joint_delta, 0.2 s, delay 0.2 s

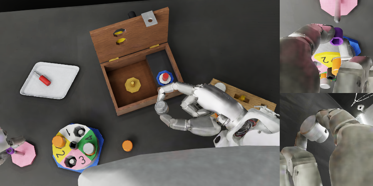R joints 79 -53 -30 106 -49 -43 27, 345 -26 228, -1 95 -31, -100 0 5, 26, tips -46 -81 195, -45 -114 195, -22 -77 97, -3 -81 91, 17 -86 82. L joints 124 -66 -80 94 -125 -33 11, 307 345 103, -1 0 -100, 73 -68 -1, 12, tips -39 91 190, -39 111 191, -17 81 98, 1 83 91, 21 85 83. Camera 196 38 899, 27 -3 -96, -10 -99 0

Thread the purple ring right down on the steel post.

R500500500500500500500474t500500500i500500500r500500500 L461516516482502485487488m500500500
